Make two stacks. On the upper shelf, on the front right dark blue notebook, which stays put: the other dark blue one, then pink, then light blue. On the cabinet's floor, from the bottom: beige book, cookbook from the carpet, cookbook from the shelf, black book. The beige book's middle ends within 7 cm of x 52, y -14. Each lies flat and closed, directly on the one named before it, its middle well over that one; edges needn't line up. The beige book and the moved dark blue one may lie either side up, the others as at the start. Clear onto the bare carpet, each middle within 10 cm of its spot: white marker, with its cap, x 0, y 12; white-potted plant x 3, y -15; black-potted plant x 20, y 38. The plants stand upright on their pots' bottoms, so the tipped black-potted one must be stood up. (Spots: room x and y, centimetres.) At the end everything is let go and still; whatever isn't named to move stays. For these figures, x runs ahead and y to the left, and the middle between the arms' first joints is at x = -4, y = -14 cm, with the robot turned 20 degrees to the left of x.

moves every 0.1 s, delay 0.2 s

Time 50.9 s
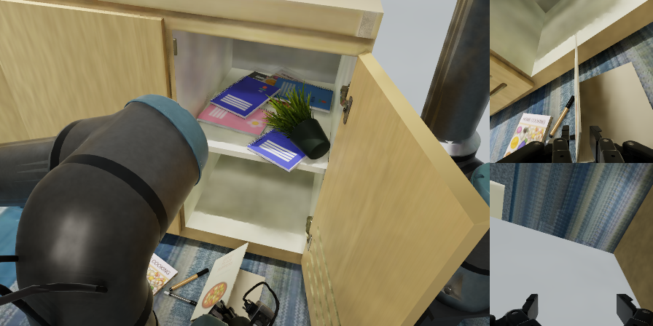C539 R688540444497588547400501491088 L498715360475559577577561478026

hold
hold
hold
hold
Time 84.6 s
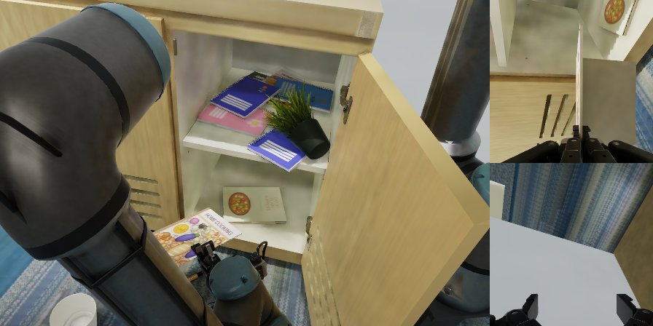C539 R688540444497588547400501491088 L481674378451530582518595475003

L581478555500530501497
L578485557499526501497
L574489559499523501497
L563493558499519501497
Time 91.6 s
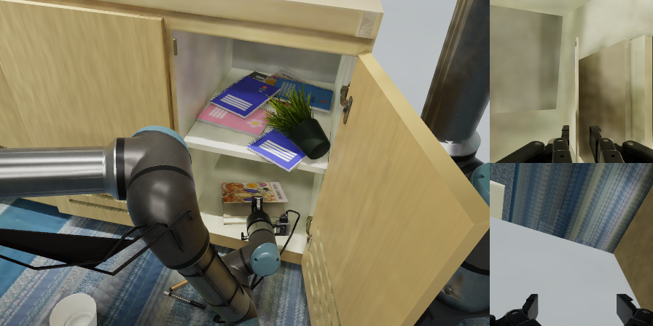C539 R688540444497588547400501491088 L520709449495531595502595469026

L499476506493500500500
L499480515492500500500
L498491526490500500500
L497501533489500500500
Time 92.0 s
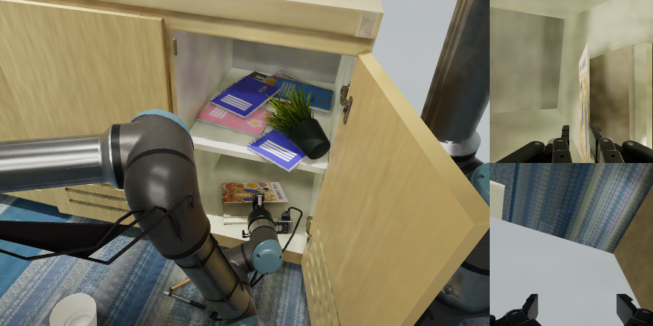C539 R688540444497588547400501491088 L520702447496535593502594465026

L497511530488500500500
L498518526488500500500
L499526516486500499500
L500532507484500499500
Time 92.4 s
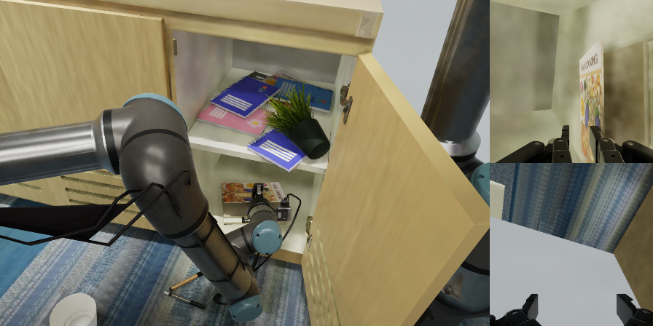C539 R688540444497588547400501491088 L519702453495543590502590457026

L500536501484500499500
L501538498484500499500
L501533498488500499500
L500527498491500499500
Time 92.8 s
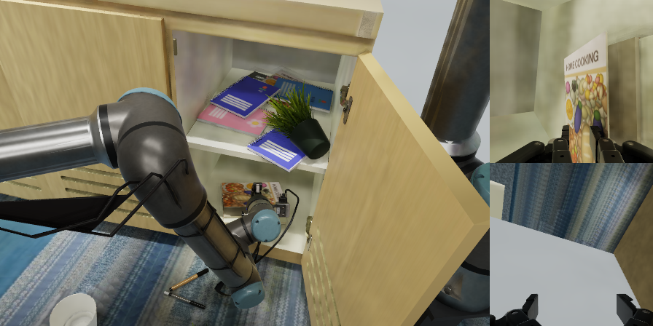C539 R688540444497588547400501491088 L519709456496554584502584446026

L499520499494500500500
L498515499497500500500
L498509500
L498506500
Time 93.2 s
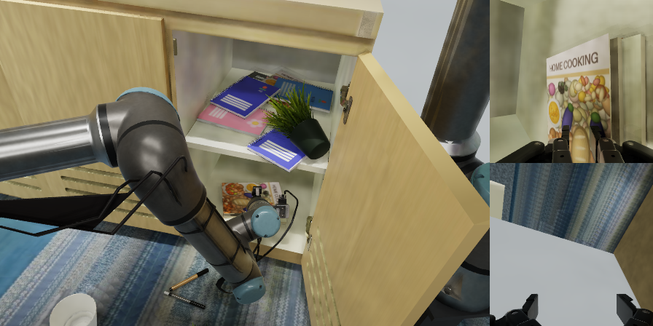C539 R688540444497588547400501491088 L520715455496561579503579439026

L498505500
L499504500
L499503500
L499502500
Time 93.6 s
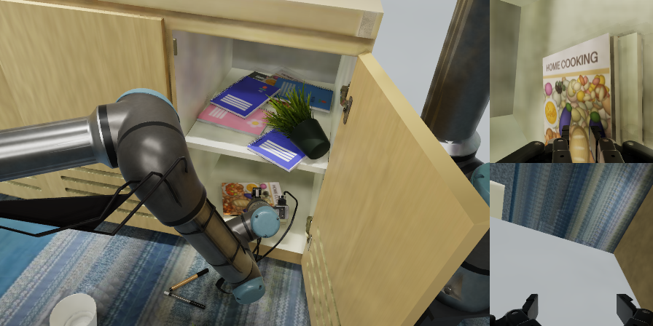C539 R688540444497588547400501491088 L519717455496561579503579439026

hold
hold
hold
hold
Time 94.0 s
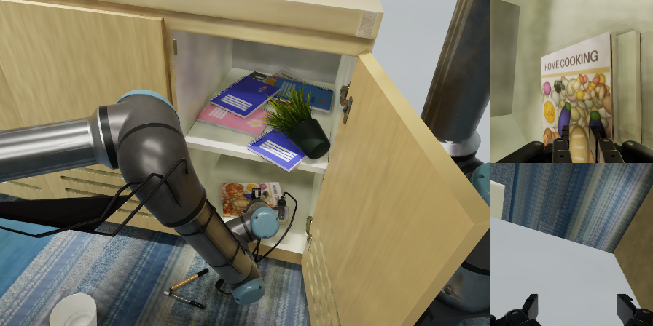C539 R688540444497588547400501491088 L519717455496561579503579439026

hold
L500486492500499498540
L501473484499499495540
L501453470498497486540
L502437459498496477540
L501429451496494469540
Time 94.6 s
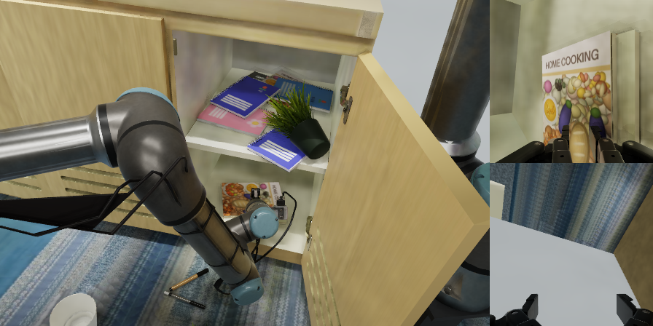C539 R688540444497588547400501491088 L519714453497562579505579438035

L500425446494493463537
L499424445491492460522
L499424444489491458522
L499424446486491458517
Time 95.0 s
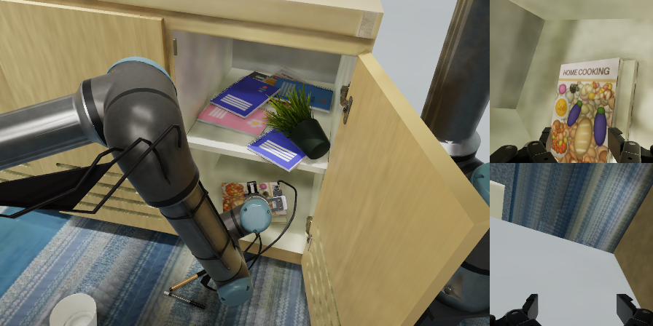C539 R688540444497588547400501491088 L519698441510564577529572437071

L499423447484490458506
L499422450481490459500
L499421452480489460500
L500420455477489462500
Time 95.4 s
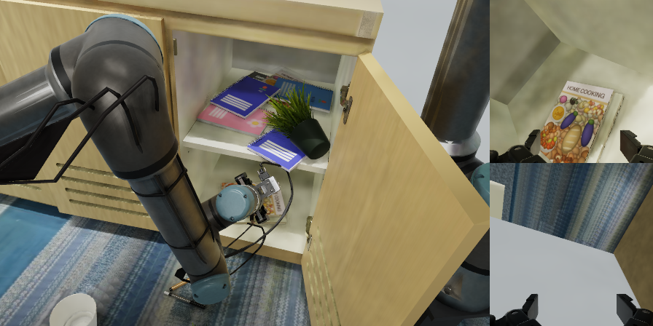C539 R688540444497588547400501491088 L519682430525566571553553433088

L501419458476488463500
L504421464474487465500
L507423470472486467500
L512428479471484469500
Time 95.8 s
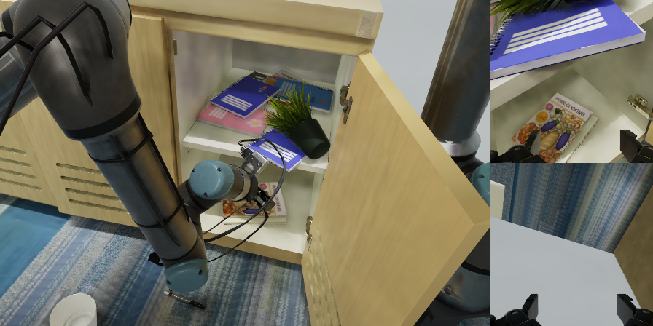C539 R688540444497588547400501491088 L519663419540567562571520433088

L515432486469483471500
L520438495468481473500
L524442502468479475500
L529447510467478477500
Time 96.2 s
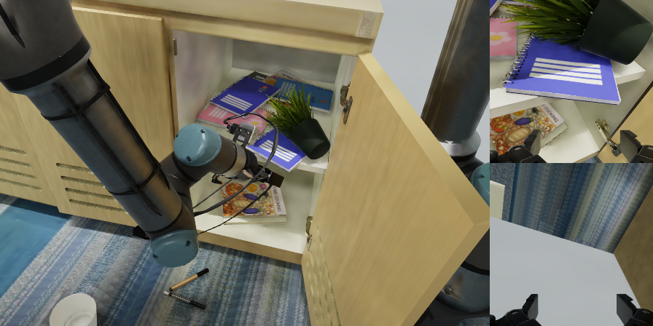C539 R688540444497588547400501491088 L521646414551569552580484442088

L532451515467477478500
L535457520466476481500
L538462523466475482500
L540468527465474485500
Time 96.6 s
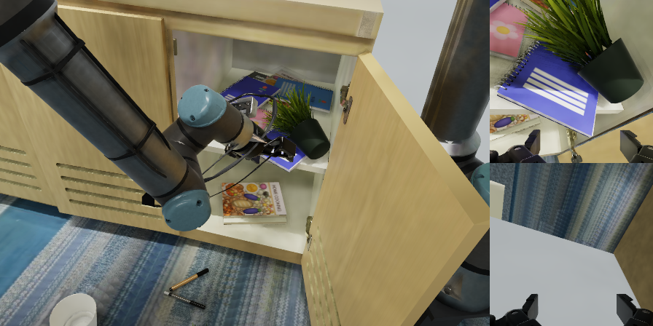C539 R688540444497588547400501491088 L529633416557571541582452469088

L542473529465473487500
L540480529468475490500
L536487528471477492500
L526492521480484495500
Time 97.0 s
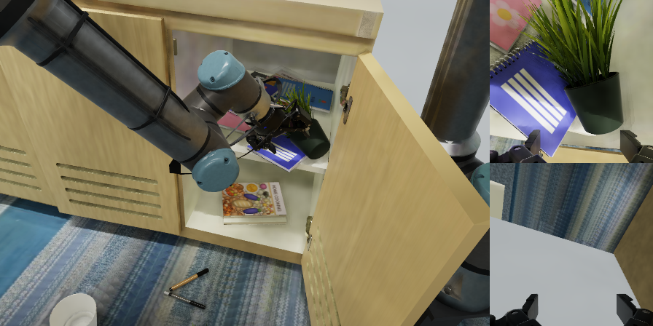C539 R688540444497588547400501491088 L537626421558574534579439499088

L517496514487489497500
L509498507493494499500
L505499503497497499500
L502500501
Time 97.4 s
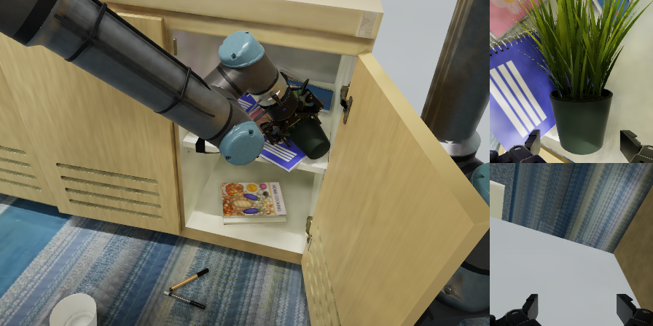C539 R688540444497588547400501491088 L544623427557577528574437523088

hold
hold
hold
hold
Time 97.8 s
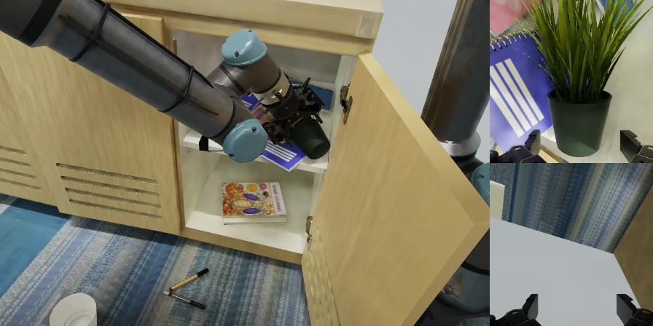C539 R688540444497588547400501491088 L545623427557577528573437525088

L504505503
L508511506500501501500
L512516509
L515520510
L516522510
L517524510
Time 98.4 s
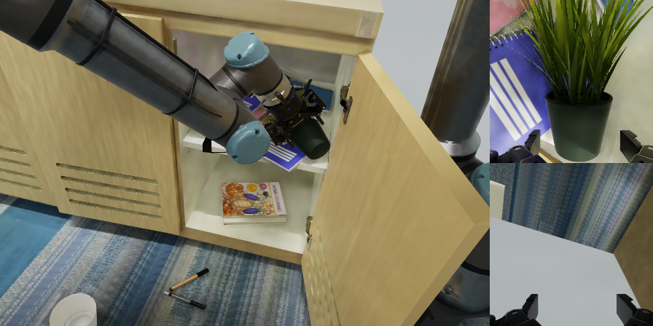C539 R688540444497588547400501491088 L547625428557577527573437525088

L515522509499501501500
L513520507
L509514505
L506509503
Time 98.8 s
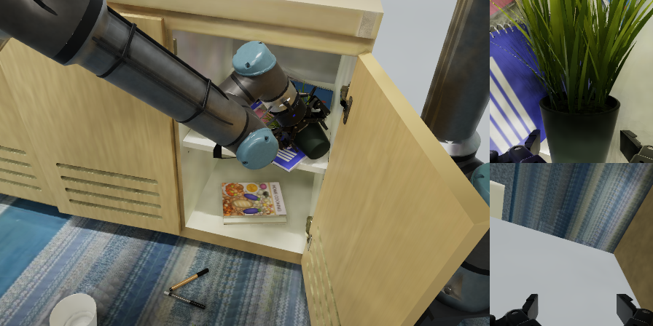C539 R688540444497588547400501491088 L551631431557578527574437525088

L503505502
L501503501
hold
hold
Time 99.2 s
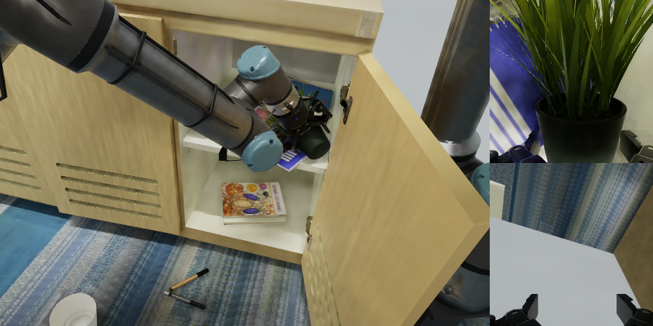C539 R688540444497588547400501491088 L553633432557578526574438525088

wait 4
L500499500500500500460
L500499500500500500460
L500499500500500500460
hold
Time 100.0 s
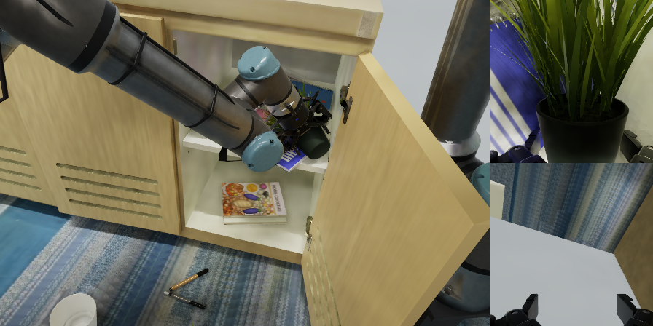C539 R688540444497588547400501491088 L552634432557578526574438525088

L500499500500500500460
L500499500500500500460
L500499500500500500460
hold
